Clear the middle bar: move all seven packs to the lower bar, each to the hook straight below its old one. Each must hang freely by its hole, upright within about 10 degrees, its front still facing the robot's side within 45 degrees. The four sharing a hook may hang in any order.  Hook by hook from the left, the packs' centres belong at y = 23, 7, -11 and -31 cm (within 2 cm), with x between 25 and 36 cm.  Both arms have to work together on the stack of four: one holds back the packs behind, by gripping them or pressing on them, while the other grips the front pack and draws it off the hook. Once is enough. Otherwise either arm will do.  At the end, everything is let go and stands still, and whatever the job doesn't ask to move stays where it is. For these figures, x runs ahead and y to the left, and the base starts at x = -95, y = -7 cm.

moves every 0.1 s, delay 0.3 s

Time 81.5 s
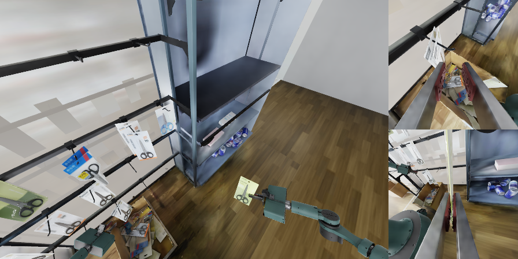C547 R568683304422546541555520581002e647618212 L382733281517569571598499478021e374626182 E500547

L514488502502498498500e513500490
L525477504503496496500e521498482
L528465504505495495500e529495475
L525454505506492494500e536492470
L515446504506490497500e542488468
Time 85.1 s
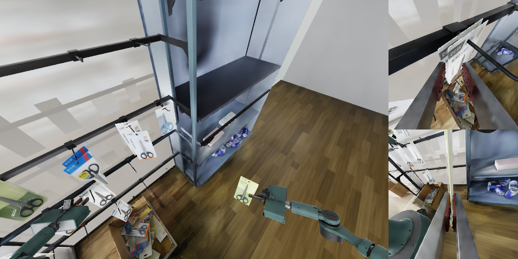C547 R568683304422546541555520581002e647618212 L365676298493561579599499510021e388623170 E500547

hold
L503501498
L505502498
L504502498
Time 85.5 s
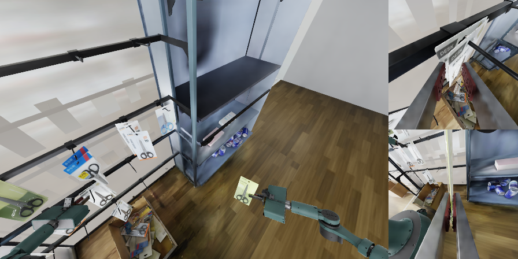C547 R568683304422546541555520581002e647618212 L365677300498561579600499503021e379621171 E500547

L504500499
L506500499
L505500499
L504500500
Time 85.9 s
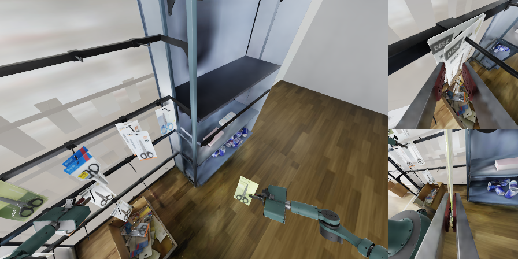C547 R568683304422546541555520581002e647618212 L367678299498562579600499503021e380621170 E500547

L504500500
L504500500
L504500500
L504499500
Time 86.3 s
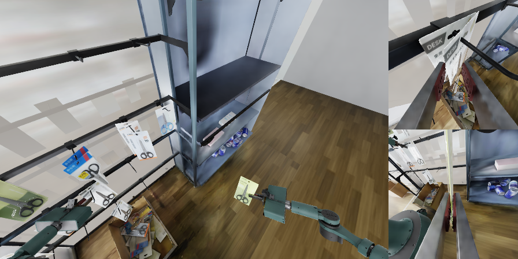C547 R568683304422546541555520581002e647618212 L369678299498562579600499503021e383622170 E500547

L503500499
L502500500
L502500500
L502500500
